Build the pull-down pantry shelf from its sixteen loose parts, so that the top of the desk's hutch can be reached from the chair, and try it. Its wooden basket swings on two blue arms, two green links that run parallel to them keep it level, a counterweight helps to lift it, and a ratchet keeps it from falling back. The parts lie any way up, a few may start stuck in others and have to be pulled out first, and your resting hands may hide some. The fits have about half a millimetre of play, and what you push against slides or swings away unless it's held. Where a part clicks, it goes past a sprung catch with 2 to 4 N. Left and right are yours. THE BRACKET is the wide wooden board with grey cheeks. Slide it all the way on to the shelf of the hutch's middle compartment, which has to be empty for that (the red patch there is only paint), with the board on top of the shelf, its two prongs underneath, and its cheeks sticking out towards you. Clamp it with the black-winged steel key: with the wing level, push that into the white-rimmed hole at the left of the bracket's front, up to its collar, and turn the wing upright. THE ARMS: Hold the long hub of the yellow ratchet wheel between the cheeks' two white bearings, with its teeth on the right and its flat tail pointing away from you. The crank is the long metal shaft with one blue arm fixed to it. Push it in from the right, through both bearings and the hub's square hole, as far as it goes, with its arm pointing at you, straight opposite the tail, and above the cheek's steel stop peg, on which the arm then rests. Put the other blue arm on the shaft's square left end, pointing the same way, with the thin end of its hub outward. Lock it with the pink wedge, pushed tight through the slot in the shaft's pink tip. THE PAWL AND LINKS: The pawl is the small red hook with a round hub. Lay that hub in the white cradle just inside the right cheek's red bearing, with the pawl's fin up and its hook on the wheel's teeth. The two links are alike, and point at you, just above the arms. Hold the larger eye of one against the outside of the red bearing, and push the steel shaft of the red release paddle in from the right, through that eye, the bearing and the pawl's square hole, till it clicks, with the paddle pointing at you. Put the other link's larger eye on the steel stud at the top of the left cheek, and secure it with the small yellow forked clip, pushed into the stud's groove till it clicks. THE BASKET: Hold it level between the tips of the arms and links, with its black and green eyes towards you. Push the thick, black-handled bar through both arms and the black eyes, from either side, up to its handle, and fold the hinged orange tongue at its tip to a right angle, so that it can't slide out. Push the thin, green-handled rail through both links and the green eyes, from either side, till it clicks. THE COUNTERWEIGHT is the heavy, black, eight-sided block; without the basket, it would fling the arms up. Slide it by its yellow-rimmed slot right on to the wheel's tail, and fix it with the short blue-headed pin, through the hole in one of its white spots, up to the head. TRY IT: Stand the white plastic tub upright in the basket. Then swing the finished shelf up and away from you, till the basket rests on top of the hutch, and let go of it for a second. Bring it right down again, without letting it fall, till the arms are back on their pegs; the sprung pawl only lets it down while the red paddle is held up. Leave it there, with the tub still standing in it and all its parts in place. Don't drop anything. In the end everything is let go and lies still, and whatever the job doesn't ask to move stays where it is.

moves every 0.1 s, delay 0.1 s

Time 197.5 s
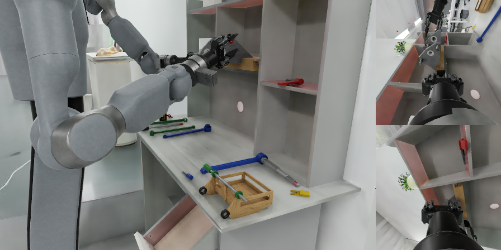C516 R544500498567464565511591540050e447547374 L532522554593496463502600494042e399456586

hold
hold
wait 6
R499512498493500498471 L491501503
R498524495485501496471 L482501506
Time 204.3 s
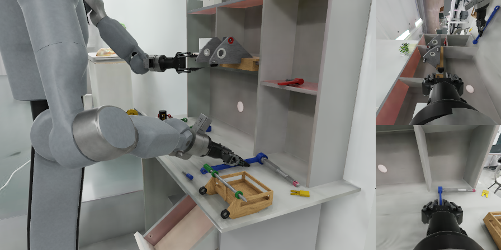C516 R553602475580548535536506407022e458541367 L519522558593496463502600494043e386456587

R506501502
R504500501500501499478
R502499501500501500478
R501500501500500500489
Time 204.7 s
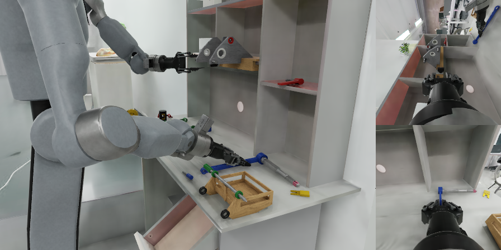C516 R554603475581548534536506407008e459542368 L519522558593496463502600494043e386456587

R501500501500500500493
R501500500500500500493
R501500500500500500493
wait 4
R500490500 L489508492504503501486
R500481500 L479516484508507501486
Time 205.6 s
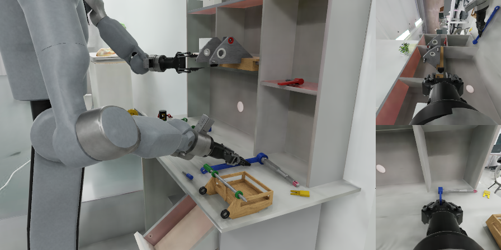C516 R554602475580548534536506407008e459541368 L519522557592497462502600496041e385456587

R501477501 L478518486508507502490
R498477500 L479516486508508501500
R495475499 L478517483509510501500
R495479499 L482516487507508502500
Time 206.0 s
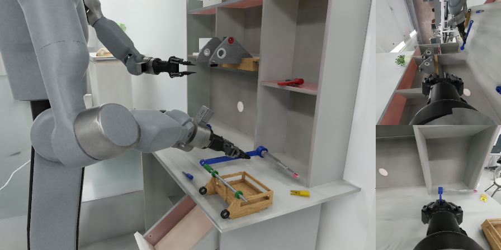C516 R553594475580549534536506407008e459540365 L508531549586505449500599510029e382456587

R488481503502497498493 L483515487507508501500
R480481505502495497493e489498488 L480519483509510501500
R482486505502496497493e489499491 L485516488507508501500
R478489510503494497493 L487513490505507501500
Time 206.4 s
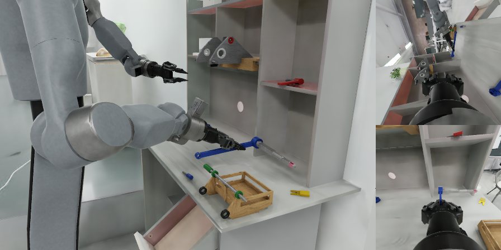C516 R548588476580546538540506409008e457539362 L501536543579512440500598520029e382456587

R472489513503491495493 L484515488507509501500
R467492515502490495493 L484516487507509501500
R467493515502490496493 L485514488506509501500
R467490516503489495493 L482516488506510501500
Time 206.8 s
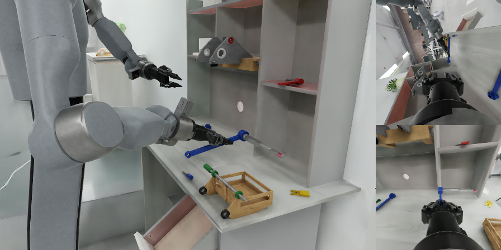C516 R538584481578539549551506414008e455537357 L495542537571519432503596529029e384455587

R469491514503489495493 L483516490506510501500
R468492514503489496493e491496489 L483516489506510501500
R467491515503488495493e491496490 L481518488506510502500e505502500
R471491512503490496493 L483516490505509502500e504502500
